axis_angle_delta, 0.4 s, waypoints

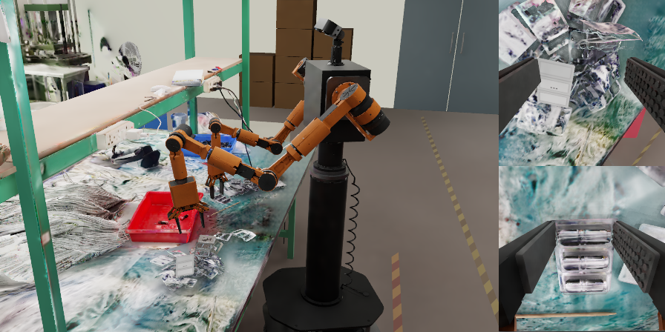R 461 -251 19, 1 0 -100, -76 -65 0, 50. L 564 352 159, -12 -17 -98, -98 -15 15, 70. Camera 512 1775 899, -9 -93 -34, -99 10 0

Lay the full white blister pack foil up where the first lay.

right position: -0.1 0.0 0.6; rotation: -0.24 0.03 -0.97 0.1; gripper: 4.7
left position: -0.8 -1.4 1.0; rotation: -0.58 0.48 0.66 6.0; gripper: 7.3
